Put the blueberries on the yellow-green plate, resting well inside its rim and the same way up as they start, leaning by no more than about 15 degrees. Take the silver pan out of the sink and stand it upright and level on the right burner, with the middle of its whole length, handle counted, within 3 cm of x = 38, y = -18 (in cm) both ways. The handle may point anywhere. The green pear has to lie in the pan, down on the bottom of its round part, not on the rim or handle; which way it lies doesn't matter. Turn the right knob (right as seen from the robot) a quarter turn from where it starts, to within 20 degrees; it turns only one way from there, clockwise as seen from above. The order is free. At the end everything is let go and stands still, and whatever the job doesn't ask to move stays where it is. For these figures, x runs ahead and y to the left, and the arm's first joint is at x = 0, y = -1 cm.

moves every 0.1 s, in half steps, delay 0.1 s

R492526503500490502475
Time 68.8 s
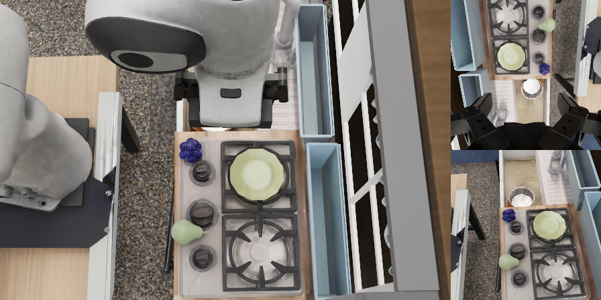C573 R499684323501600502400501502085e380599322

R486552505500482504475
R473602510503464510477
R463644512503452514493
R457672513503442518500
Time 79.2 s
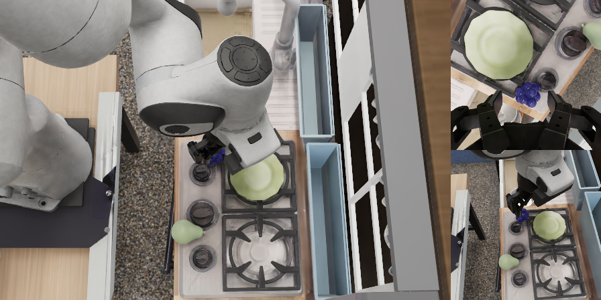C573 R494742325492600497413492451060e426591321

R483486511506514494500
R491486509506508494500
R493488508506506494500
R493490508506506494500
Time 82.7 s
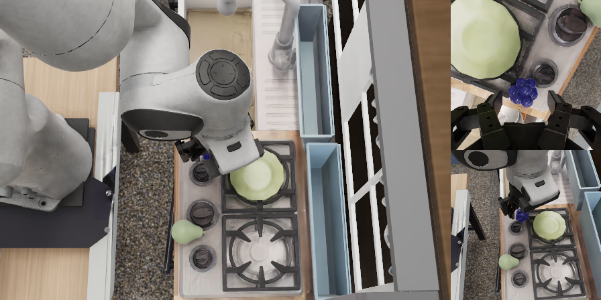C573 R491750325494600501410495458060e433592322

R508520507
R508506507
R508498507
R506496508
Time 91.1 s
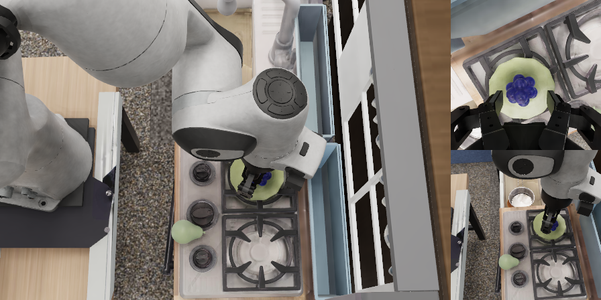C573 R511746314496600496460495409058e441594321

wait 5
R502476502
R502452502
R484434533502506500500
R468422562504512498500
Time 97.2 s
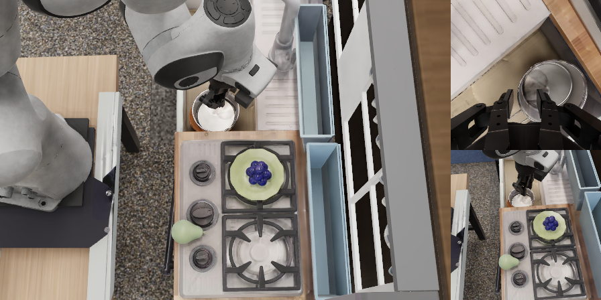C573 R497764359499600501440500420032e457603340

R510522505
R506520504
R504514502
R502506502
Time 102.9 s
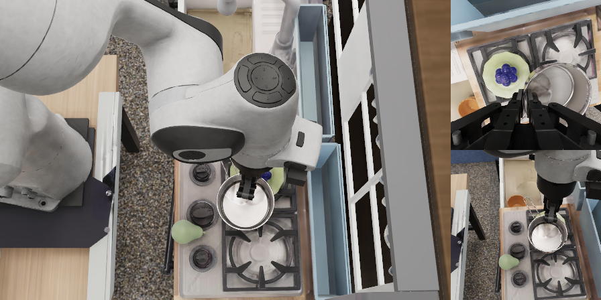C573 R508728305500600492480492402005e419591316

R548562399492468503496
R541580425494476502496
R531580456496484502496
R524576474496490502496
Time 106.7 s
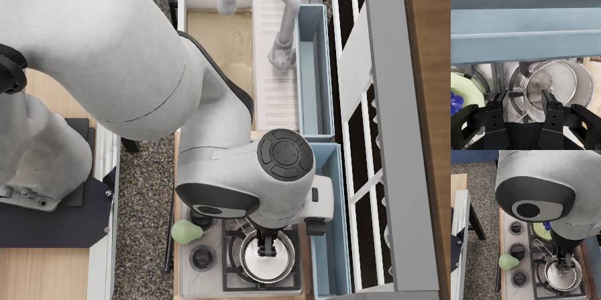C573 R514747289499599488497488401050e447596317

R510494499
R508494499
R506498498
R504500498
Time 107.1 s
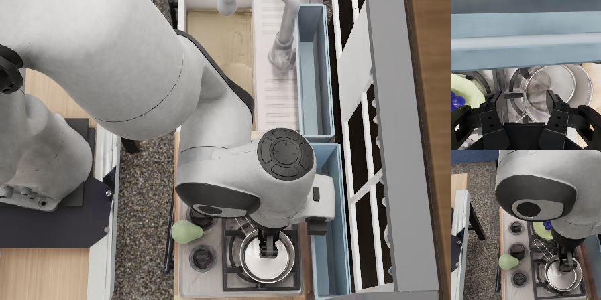C573 R515746289500599488497488401056e447596317

hold
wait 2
R500488502
R500472504
R500452506
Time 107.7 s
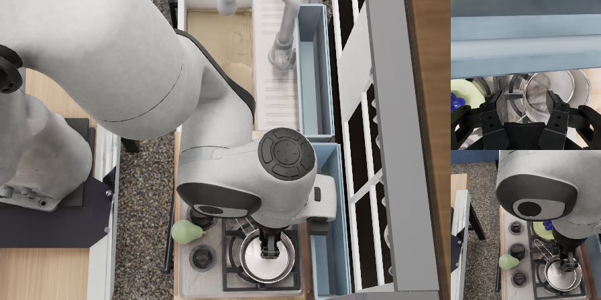C573 R515746289500599488496488401056e445596316

R499436508
R497436510
R495442510
R492462506
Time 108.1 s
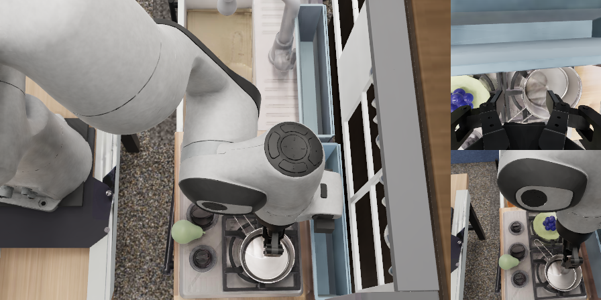C573 R516738289500599489496489401056e439594316

R490480505
R490494503
R488502503
R488504503
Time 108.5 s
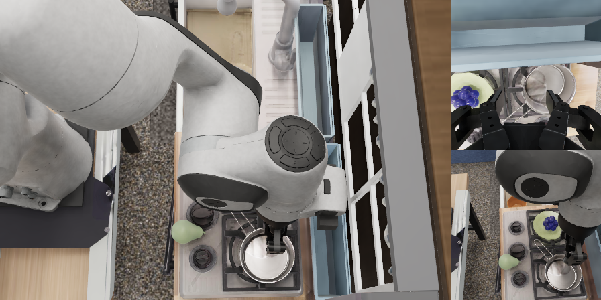C573 R517735290500599489496489401056e435593316

R490502503
R494500502
R498498502
hold
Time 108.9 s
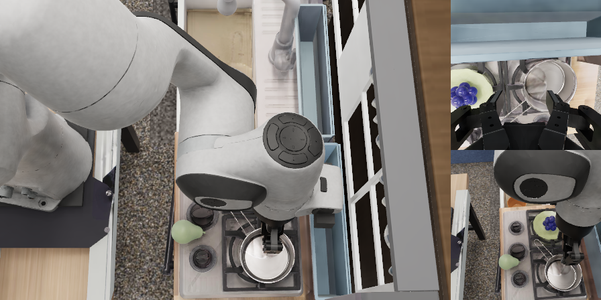C573 R515736290499599488497488401056e435593316

hold
hold
hold
hold
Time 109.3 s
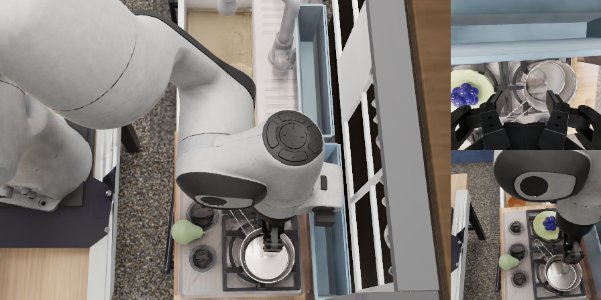C573 R516735290500599488497488401056e435593316

hold
hold
hold
hold
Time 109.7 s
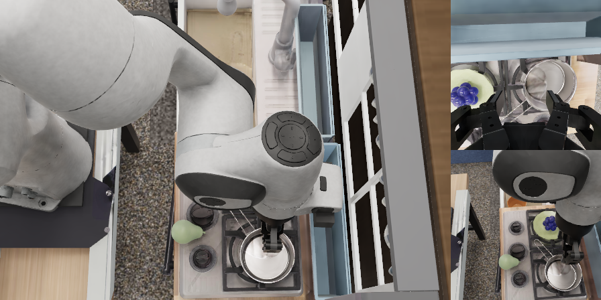C573 R515735290499599488496488401056e434592316

hold
R492502499500498502500e498500500
R470508496504496504500e488498497
R439512494510492507500e474496496
R407518490517486509500e458492497
R381518487523484511500e444490502
R365518490525484510500e437490512
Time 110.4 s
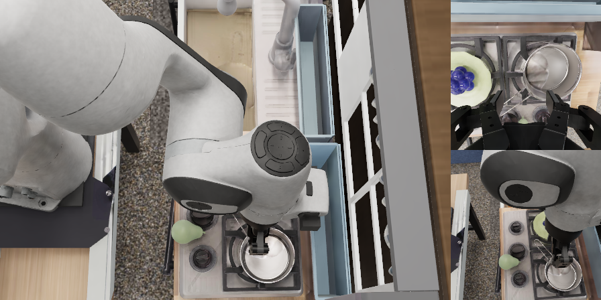C573 R507738289495600491501491400056e432592315

R363516495525484508500e433490522
R372514498520486505500e440492530
R392510503516488503500e450494531
R424506505512490501500e464496528
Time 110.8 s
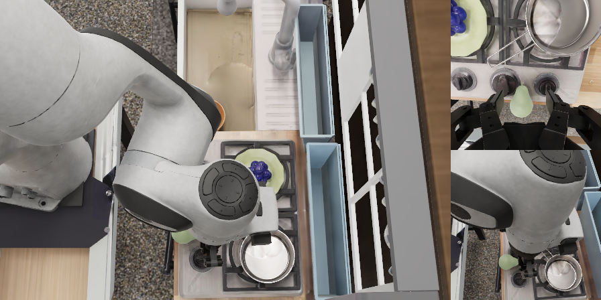C573 R485742288489599503509504401056e425591317

R460500505508494499500e477498521
R488498503504496498500
R502496502
R504498502
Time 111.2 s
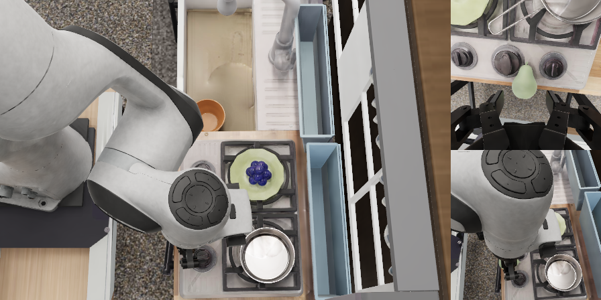C573 R479742288488599505512506401056e421591319

R504498500
hold
hold
hold
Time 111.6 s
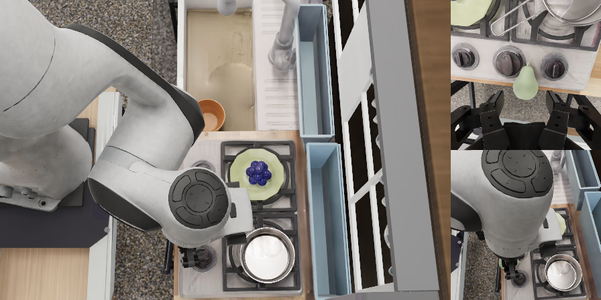C573 R479742288488599505512507401056e421591320

hold
hold
hold
hold
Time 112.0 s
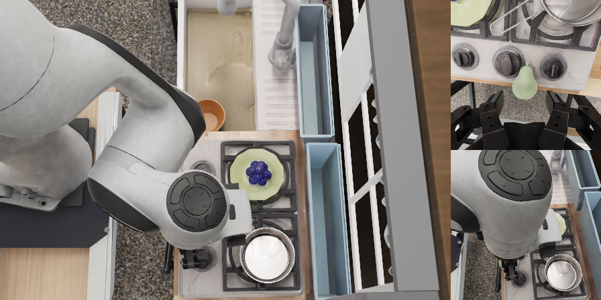C573 R480742288489599505512507401056e421591320

hold
R500506502
R500512502
R500518502
R498524502
R498530502
R496536502
R496540502502502502500
R498542502
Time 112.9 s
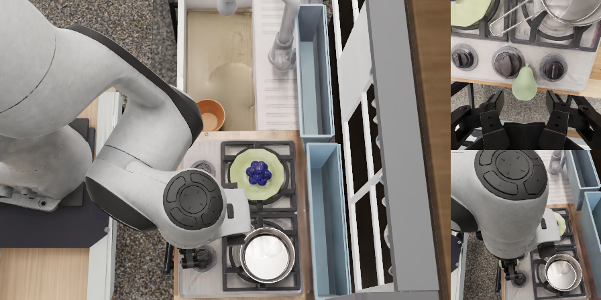C573 R479743288490599505512506401056e422591319

R498542502
R498542502
R498542502
R498542502
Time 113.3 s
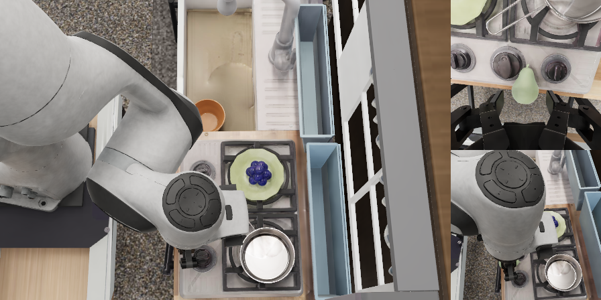C573 R479746288490599505511507401056e426591317

R498538500
R500532500
R500526500
R502522500
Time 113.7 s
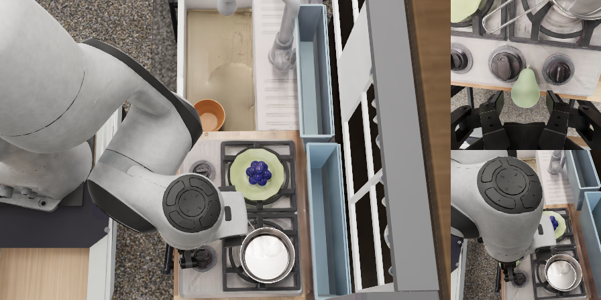C573 R479748289490599506511507401056e429591316

R502520498
R502520498
R502518500
R502516498
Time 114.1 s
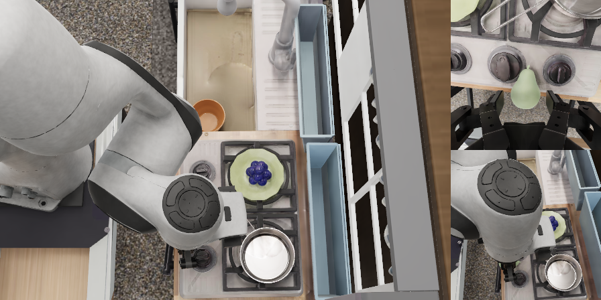C573 R478749289490599506511507401056e430592315

R504510498
R504504498
R504498498
R502494498
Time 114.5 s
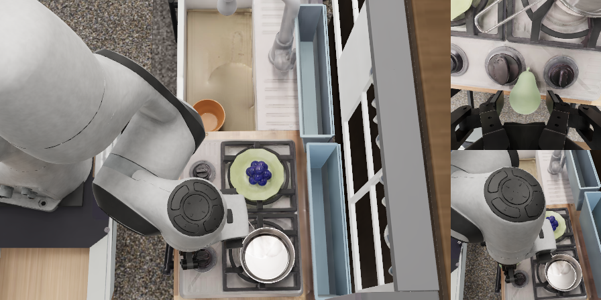C573 R479752289488599506511508401056e434593313

R500494500
R498494500
R496494502
R496494502
R496494502
R496494502
R496494502
R496494502
R496494502
R496496502
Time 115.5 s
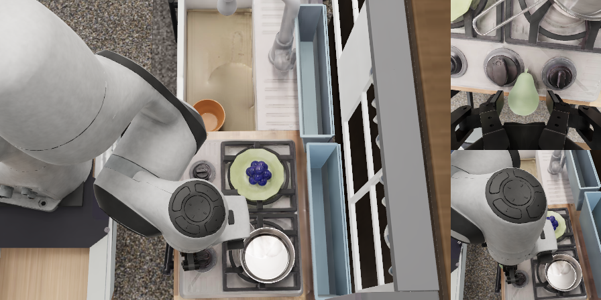C573 R479752288489599506511507401056e434593313

R496496502
R498498502
hold
hold
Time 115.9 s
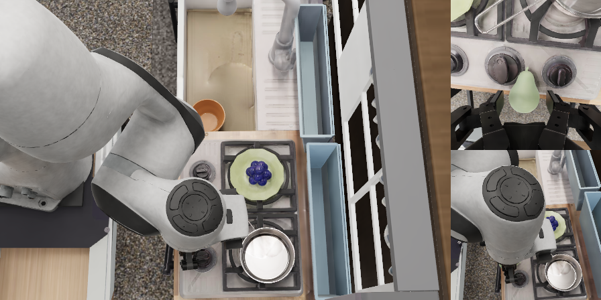C573 R479751288489599506511507401056e433592314

R500502500500500500460
R500502500500500500460
R500502500500500500460
R500502500500500500462
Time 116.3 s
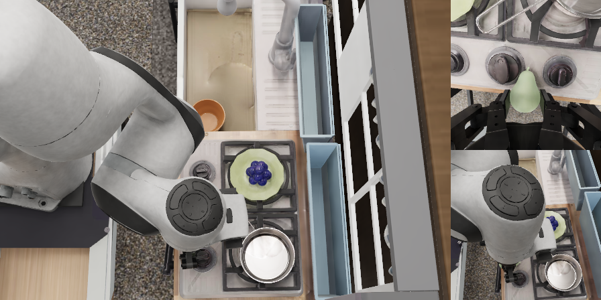C573 R479751289489599506511507401037e432592314

R500502500500500500464
R500502500500500500464
R500502500500500500464
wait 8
R510480497
R522458495
R543416487
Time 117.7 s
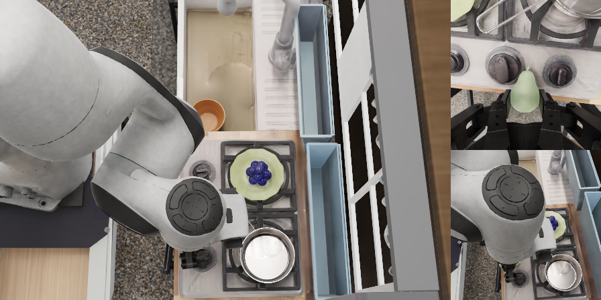C573 R479750289489599506511507401036e431592314

R565376480
R600376470496506492490
R626392462493510486490
R636430463491514487490
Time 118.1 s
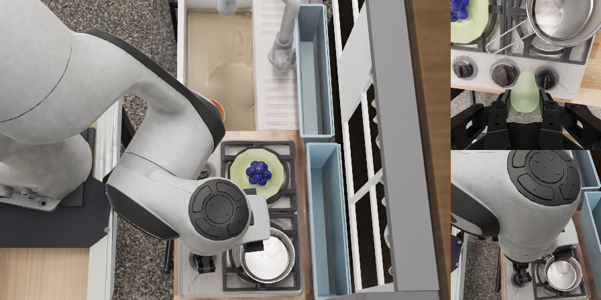C573 R488738285490599506512507401036e424591318

R636468465491516489490
R620500472494518492490
R609526475496516494490
R583542481498512496490
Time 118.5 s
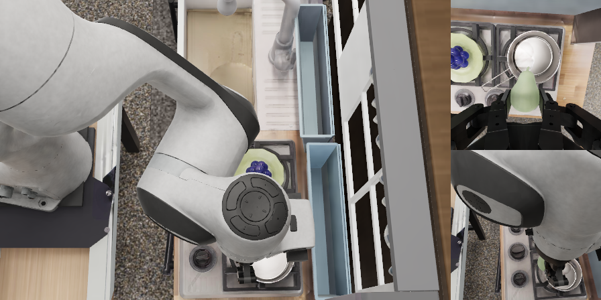C573 R505729280499600501507501400036e426591318

R561548484498508500490
R541546489500506502490
R532540494498506502490
R526536496
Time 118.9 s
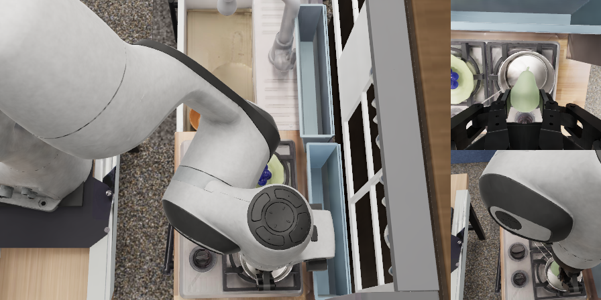C573 R512736278500600501504501400036e436593313

R522534499
R520534499
R518536497
R518536497
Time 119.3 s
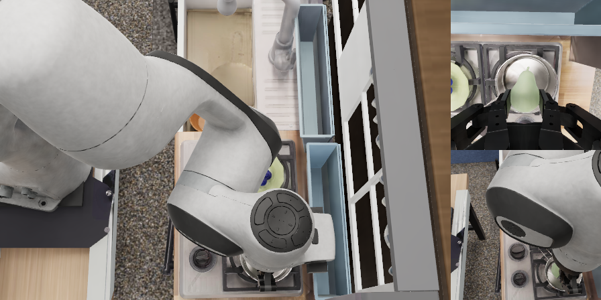C573 R513740278500600501503501400036e440594311

R518538497
R518528497
R518520497
R518510497
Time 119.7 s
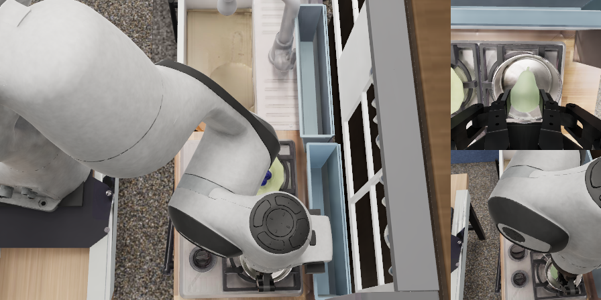C573 R512744278500600501503501400036e443596310

R520506495
R520504495
R518504495
R516504497
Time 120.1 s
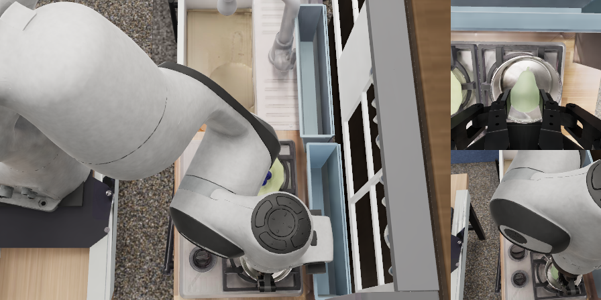C573 R513744278500600500503500400036e444596309

R510506497
R504504498
R500502496
R498500496
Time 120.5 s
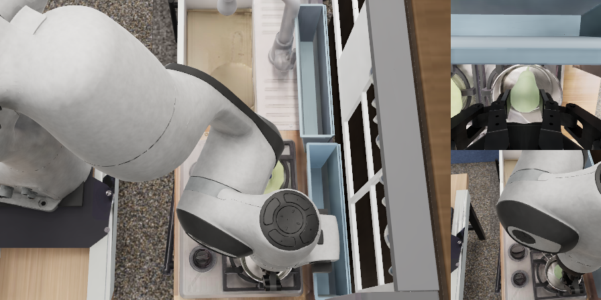C573 R515745278499600500502500400036e445597309

R498498496
R498498498
hold
hold
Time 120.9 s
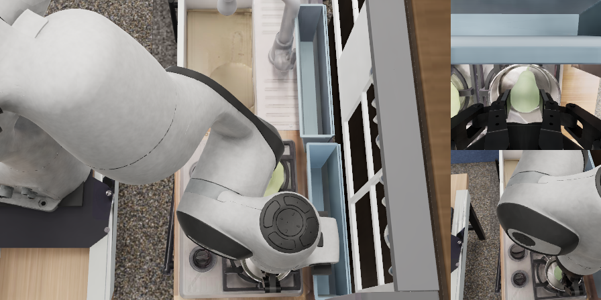C573 R515745278499600500502500400036e446597308

hold
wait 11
R498498500500500500514
R498498500500500500512
R498498500500500500512
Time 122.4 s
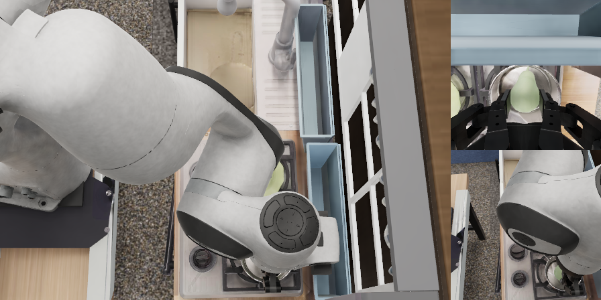C573 R515745278499600500502500400042e446597308

R498498500500500500506
hold
hold
hold
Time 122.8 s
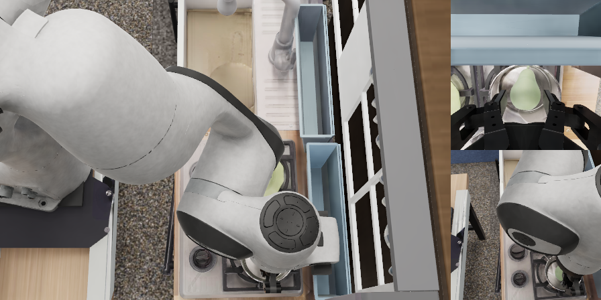C573 R515745278500600500502500400048e445596309

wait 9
R500474500
R500450500
R460432501502496500500
R422422499502492500500
R382442499502488500500
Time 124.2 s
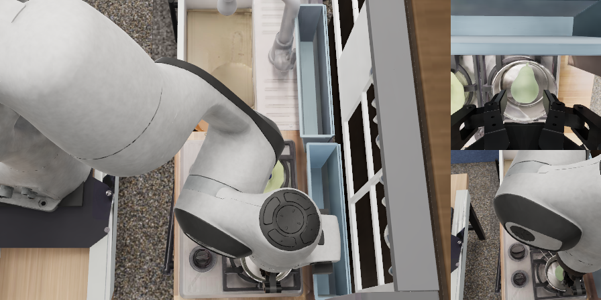C573 R512739277499600499504499400048e438594312

R356464501502486498500
R362502507502486498500
R378530508502488498500
R424556507502492498500
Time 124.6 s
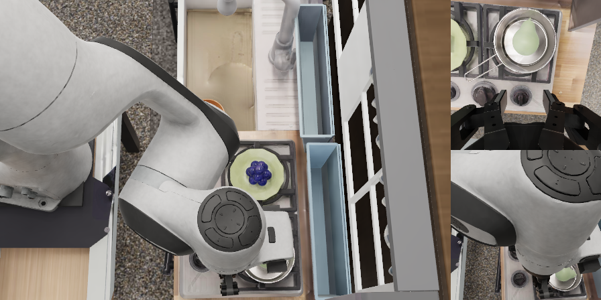C573 R495735277499600499510499400048e426591317

R460574503
R488574499
R502572494
R507566490
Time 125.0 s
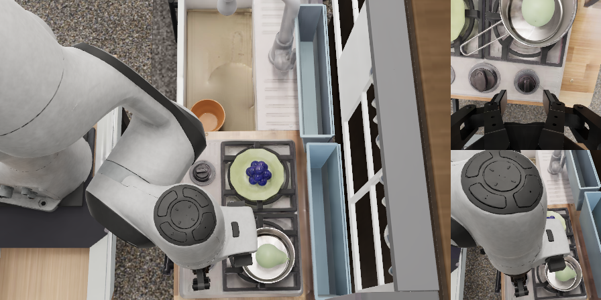C573 R486743279501600499512499401048e426591316

R507560490
R511544487
R513532487
R513520485
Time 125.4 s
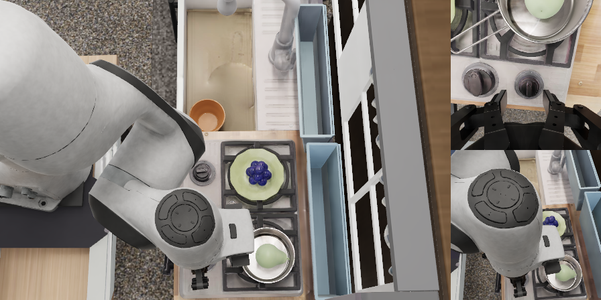C573 R485748279500600499512499401048e433592312

R513516485
R513514487
R511514487
R509514487
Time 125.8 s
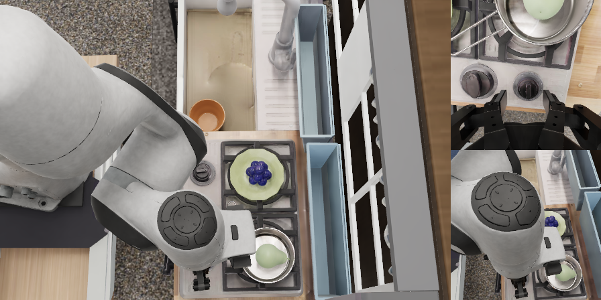C573 R486749278500600499513499401048e434593311

R507514492
R504510496
R502506500
hold
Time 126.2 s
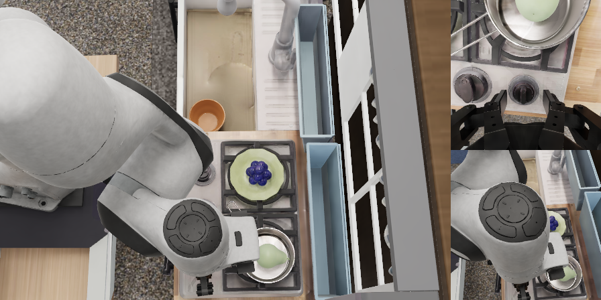C573 R487751277499600500513500401048e437594309

R500496502
R500492502
R500492502
R500492502
R500492502
R500492502
R500492502
R500492504
R498494504
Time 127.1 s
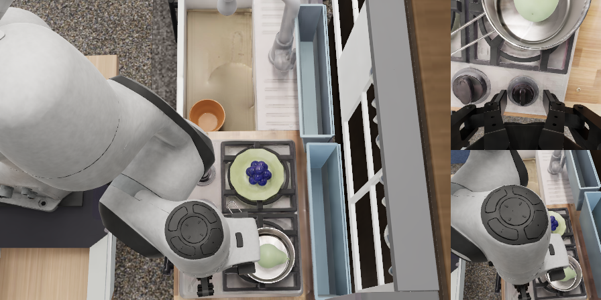C573 R487751277499600500512500401048e438594309

R496496504
R494498506
R494500506
R494500506
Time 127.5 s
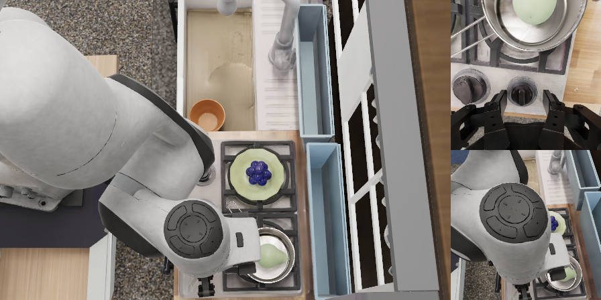C573 R488751277500600500512500401048e437594309

R496500504
hold
hold
hold
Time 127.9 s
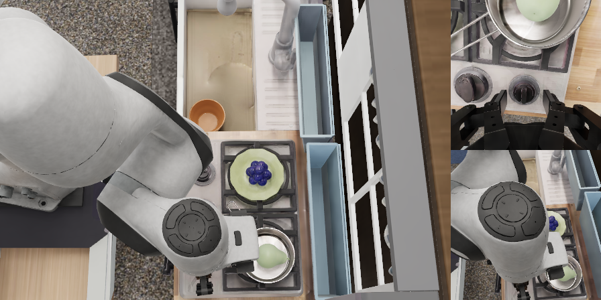C573 R487751277500600500513500401048e437594309

hold
R502500500500500500460
R502500500500500500460
R502500500500500500460
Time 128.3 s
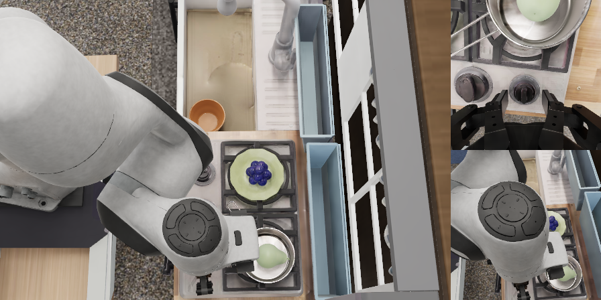C573 R487751277499600500513500401038e437594310

R502500500500500500470
R502500500500500500487
R502500498500500500492
R502500498500500500492
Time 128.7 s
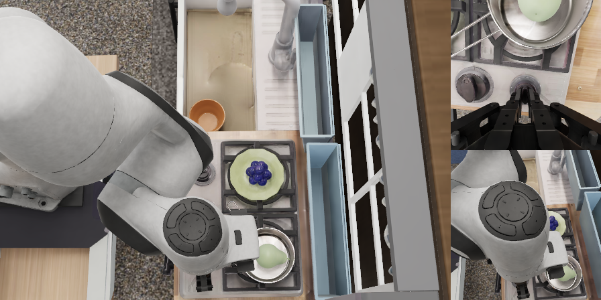C573 R487751278499600500513500401008e437594310

R502500498500500500492
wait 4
R502500498500524500492
R502500498500548500492
R502500498500584500492
R502500498500610500492
R502500498500630500492
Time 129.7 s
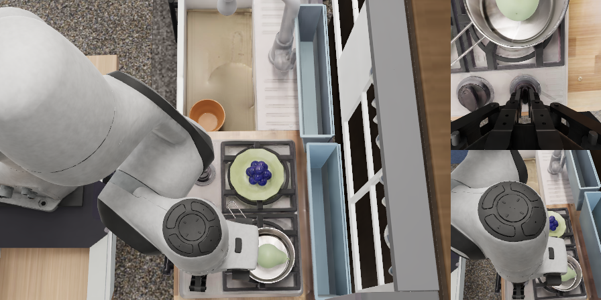C573 R487751278500600501479501402008e437594310

R502500496500640500492
R500500496498642500492
R500500496498640500492
R500500496498622500492
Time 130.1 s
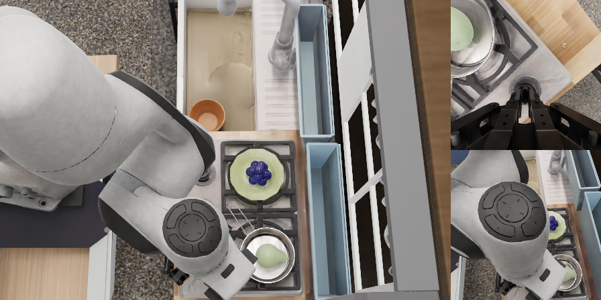C573 R487751278500600501420500440008e437594310

R500500496500604500492
R500500496500574500492
R500500496500554500492
R500500496500532500492
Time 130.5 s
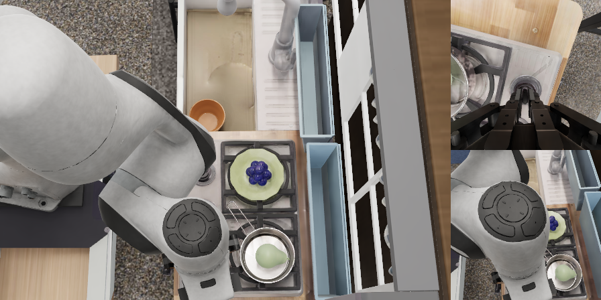C573 R487751278500600501402500479008e437594310

R498500496498520500492
R498500496498510500492
R498500496498508500492
R498502496
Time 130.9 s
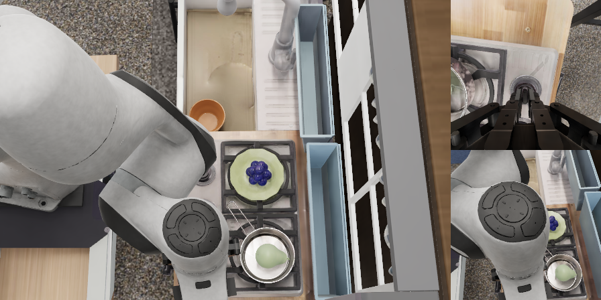C573 R487751278500600501401500486008e437594310

hold
hold
hold
R498500496498502500532
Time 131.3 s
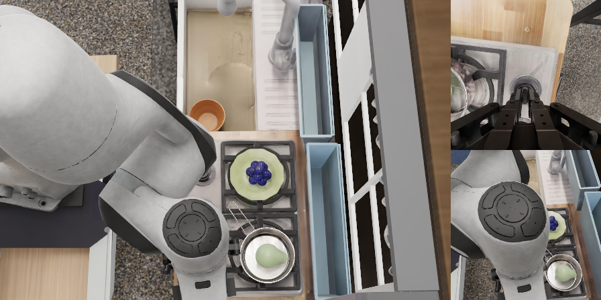C573 R487751278500600501401500486008e437594310

R498500496498502500532
R498502496498502500532
R498500498498502500519
R500502498500500500507
